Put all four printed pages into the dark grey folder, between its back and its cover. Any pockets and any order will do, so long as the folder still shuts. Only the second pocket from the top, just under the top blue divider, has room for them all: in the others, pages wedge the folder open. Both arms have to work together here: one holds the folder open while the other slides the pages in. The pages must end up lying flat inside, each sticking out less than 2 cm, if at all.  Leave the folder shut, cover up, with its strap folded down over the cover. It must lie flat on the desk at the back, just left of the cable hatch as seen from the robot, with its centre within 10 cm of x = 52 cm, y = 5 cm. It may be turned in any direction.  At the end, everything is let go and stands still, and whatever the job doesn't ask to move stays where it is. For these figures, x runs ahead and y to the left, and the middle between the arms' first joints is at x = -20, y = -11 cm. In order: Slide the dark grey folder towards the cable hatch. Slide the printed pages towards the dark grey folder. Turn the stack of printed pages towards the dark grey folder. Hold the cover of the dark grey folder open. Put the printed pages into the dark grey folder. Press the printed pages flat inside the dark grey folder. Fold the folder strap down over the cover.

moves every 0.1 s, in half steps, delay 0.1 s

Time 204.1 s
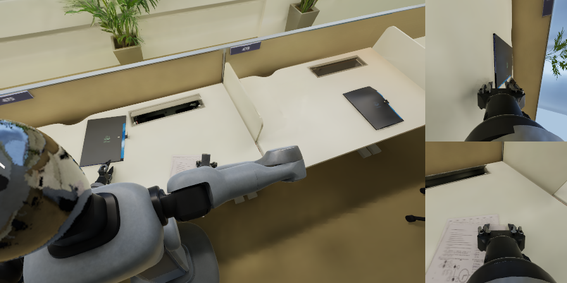C558 R501761382504578563600502491069e571648325 L368754377491544589495410544045e368704218

R529508441498514498500e507502482
R534508430496516498500e507506480
R521508439496512500500
R514472467498504498500
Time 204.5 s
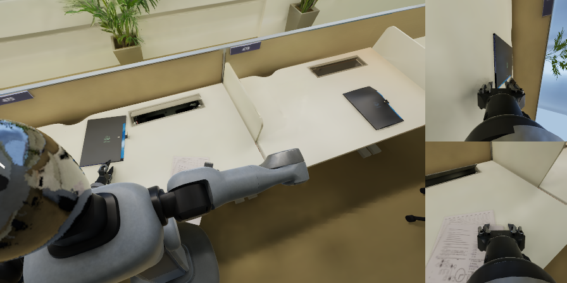C558 R506761371511577563598502481069e572647322 L368754377491544589495410544045e368704218

R511438485500498496500
R508442470506490490500
R505466446511486487500
R505492434504490490500
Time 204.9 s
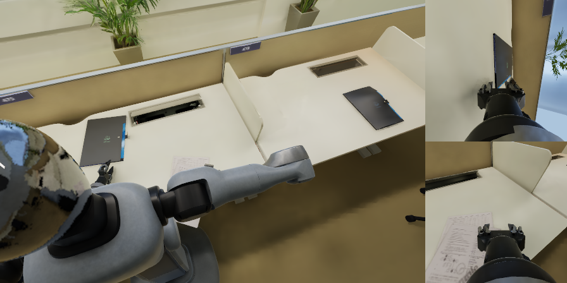C558 R508751366513574566599497484069e573643321 L368754377491544589495410544045e368704218

R503498434506490490495
R506498430511486487495
R506506418507486486500
R508504420507488484500e502540458
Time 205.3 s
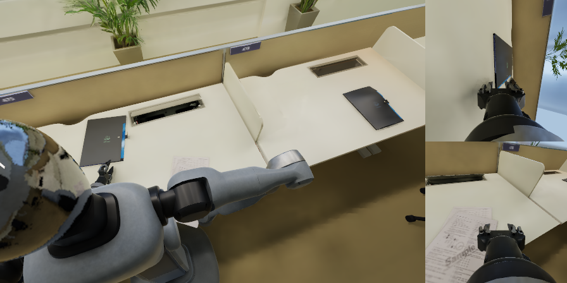C558 R509749353512567573599490493065e573647318 L368754377491544589495410544045e368704218

R508502420509486484500e510536420
R512504421507488486500
R518506419507490484495
R514502421509488482495e506506380
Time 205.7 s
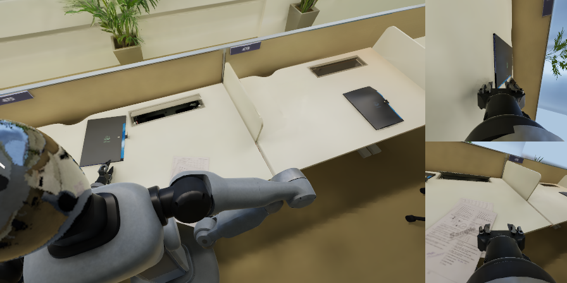C558 R509748339510560579598480502064e574653304 L368754377491544589495410544045e368704218

R516502421509488482500
R516502423509488484500
R514502425509488484500
R514504429507490484500e488486411
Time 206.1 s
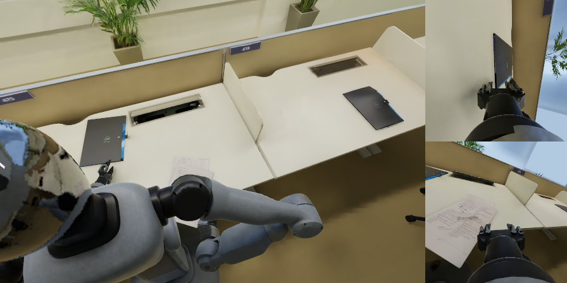C558 R510747324508552585595469510060e575654284 L368754377491544589495410544045e368704218

R510504454504494490500e491484433
R510502464504494492500
R506498466506492492500
R506502462504494492500e487482443
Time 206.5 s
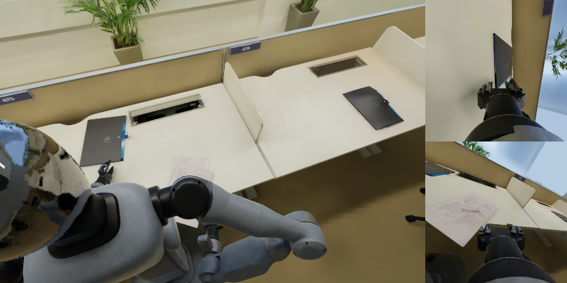C558 R511746315507547588592462513060e573652271 L368754377491544589495410544045e368704218

R504504468502494494500e485476437
R509502474502498494500
R507500482502498496500
R503500486502498496500e486482459
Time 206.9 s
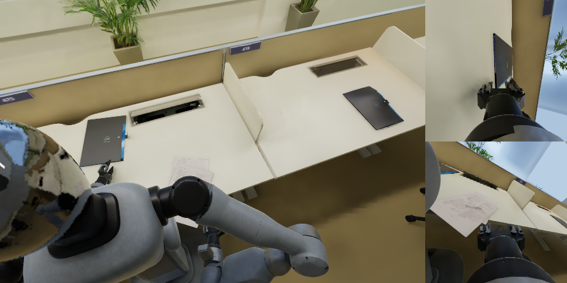C558 R511746310505544589589458515060e570649261 L368754377491544589495410544045e368704218

R503500486502496496500e483476449
R507502484
R505502486502498496500
R501500490e482480459
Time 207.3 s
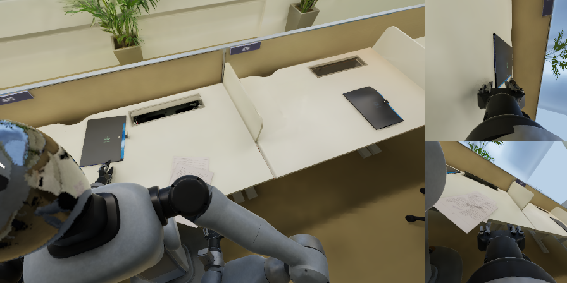C558 R512746307505543590588456516060e568646255 L368754377491544589495410544045e368704218

R502502494e484480463
R508500496
hold
hold
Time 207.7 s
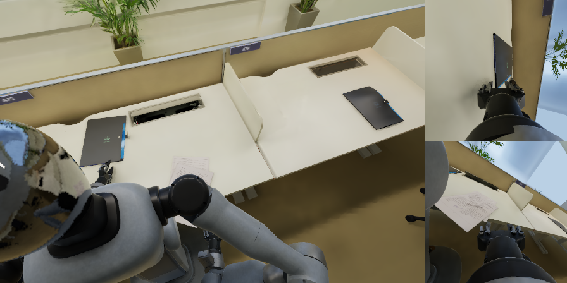C558 R512746306505542590588455516060e566644250 L368754377491544589495410544045e368704218

hold
R495506490506488490494
R489510481513476479494
R491516478515474475495e465504448
R491516478515476475500e459498440
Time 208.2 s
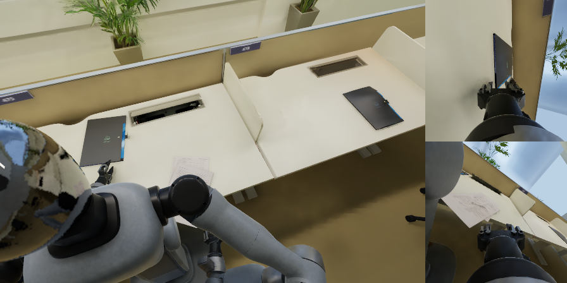C558 R509747304497536593581446523055e564645248 L368754377491544589495410544045e368704218

R501516474513478473500
R499516476513476475500
R495514480515474475500e468510464
R493514480517474475500e462508456
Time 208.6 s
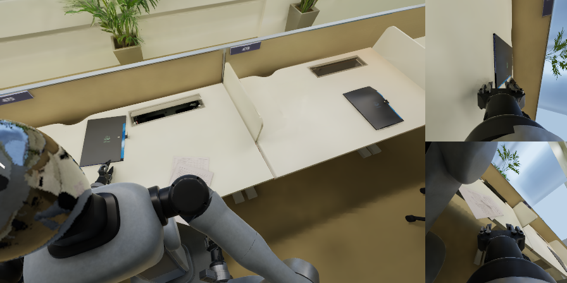C558 R507749300485527595565430530054e559647240 L368754377491544589495410544045e368704218

R501516478515478475495
R497516480515478475495
R493514482515476475495e479516483
R491516480515474475500e475514479
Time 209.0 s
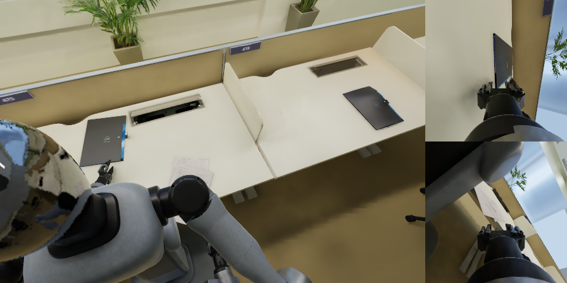C558 R505751295471519594545416531049e554650236 L368754377491544589495410544045e368704218

R497516482515476473500
R495516488517476475500
R488516495517476477500
R488520501515474475500e494518502
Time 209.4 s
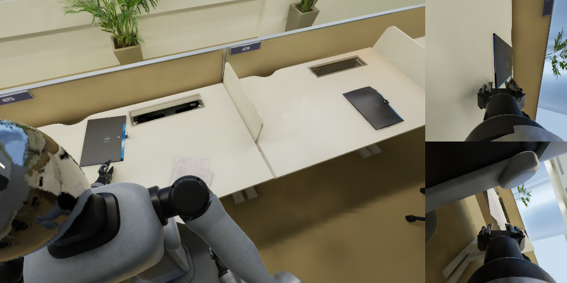C558 R502754291457515589523407527048e551653234 L368754377491544589495410544045e368704218

R486520505517474475495e494516502
R487520511517476475495
R481520513515476479494
R483518515515476479500
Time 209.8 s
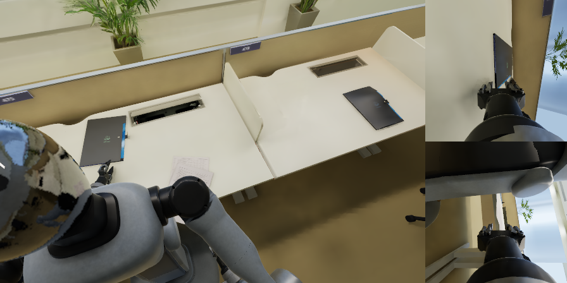C558 R498758292443514581502402518043e551656236 L368754377491544589495410544045e368704218

R481512521517484489500
R479506525514492499500e486530503
R477502525512496503500e480532497
R481500523510500506500
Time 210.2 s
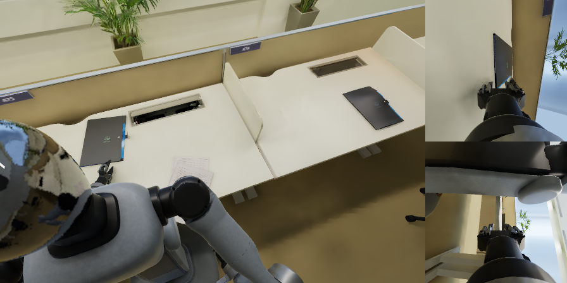C558 R494760295436510576494401508041e551661238 L368754377491544589495410544045e368704218

R485500521508500506500
R489500513
R490500507504500502500
R488498507504500504500
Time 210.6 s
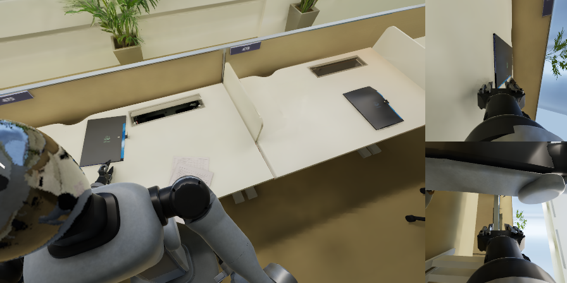C558 R492760299436505576497400504041e549665238 L368754377491544589495410544045e368704218

R488498509504500504500
R490500509504500504500
R490500509506500504500e484516495
R488500509506500504500e482516493
